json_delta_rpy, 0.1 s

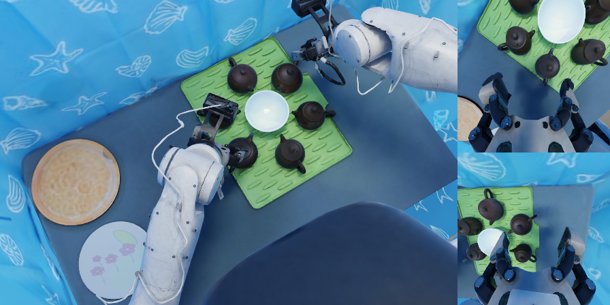R 530 -397 152, 50 0 -86, 0 -100 0, 104. L 431 -93 118, 33 -42 -85, -78 -63 1, 104. Camera 193 21 1029, 23 -13 -97, -49 -87 0

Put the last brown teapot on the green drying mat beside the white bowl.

{"left": {"position": {"x": 10.4, "y": 21.8, "z": 5.5}, "rotation": {"roll": -0.8, "pitch": -0.4, "yaw": 0.1}, "grip": 0.86}}
